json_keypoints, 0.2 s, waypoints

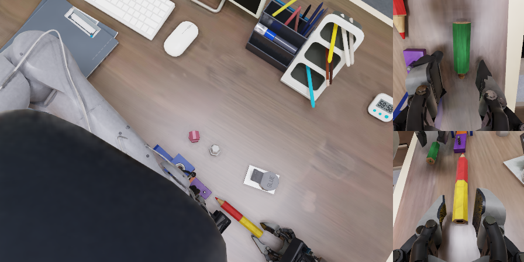R 203 -223 31, 5 98 -21, 99 -8 -13, 35. L 155 -43 27, -4 -26 -97, -99 15 0, 38. Camera 194 -44 967, 15 9 -98, 54 -84 0
{"right": {"points": [196.6, -339.9, 57.2, 175.7, -220.6, 35.1, 229.8, -225.0, 27.9]}, "left": {"points": [159.0, -11.9, 143.1, 125.8, -38.5, 27.2, 183.5, -47.1, 27.3]}}

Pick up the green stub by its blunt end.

{"right": {"points": [195.8, -344.8, 69.6, 174.2, -225.5, 47.6, 229.7, -230.0, 40.3]}, "left": {"points": [156.9, -15.4, 126.1, 142.8, -44.8, 10.2, 162.6, -47.7, 10.2]}}
